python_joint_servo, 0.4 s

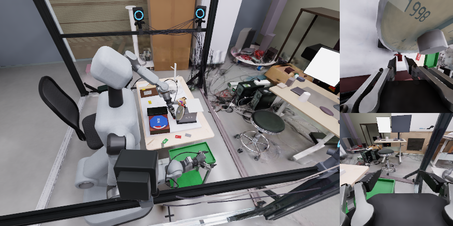R joints -78 78 32 113 11 -21 -6, 540 -209 103, 95 14 -28, 15 -99 0, 100. L joints 125 13 -59 -107 -136 32 -8, 393 274 43, 19 -48 -85, 14 -85 51, 22. Camera 126 -650 1070, 17 68 -71, 97 -23 1
right.servo_j([-1.363, 1.360, 0.554, 1.981, 0.189, -0.365, -0.101])
right.gripper.move(0.100)
left.servo_j([2.176, 0.231, -1.031, -1.859, -2.380, 0.565, -0.142])
left.gripper.move(0.022)

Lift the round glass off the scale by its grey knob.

left.servo_j([2.132, 0.179, -1.032, -1.881, -2.366, 0.600, -0.177])
left.gripper.move(0.024)
